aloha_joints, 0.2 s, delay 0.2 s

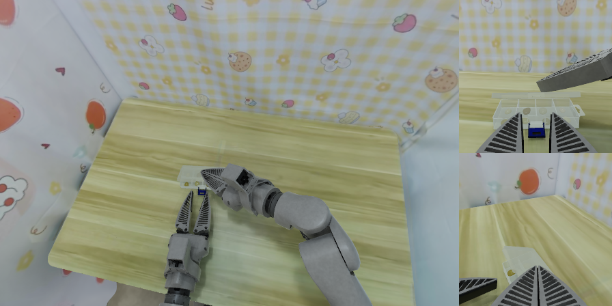R joints -61 0 -27 -84 -11 -39 44, 611 190 66, 40 77 -50, 88 -47 0, 0. L joints 111 26 16 -116 -21 5 26, 549 206 38, 97 0 -24, 0 -100 0, 36. Camera 391 56 707, 41 10 -91, 10 -99 -7
[1.930, 0.456, 0.284, -2.026, -0.365, 0.090, 0.448, 0.30, -1.069, 0.007, -0.476, -1.474, -0.189, -0.674, 0.772, 0.00]

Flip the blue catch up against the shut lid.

[1.958, 0.454, 0.295, -1.972, -0.347, 0.011, 0.438, 0.30, -1.110, 0.000, -0.482, -1.470, -0.193, -0.631, 0.751, 0.00]
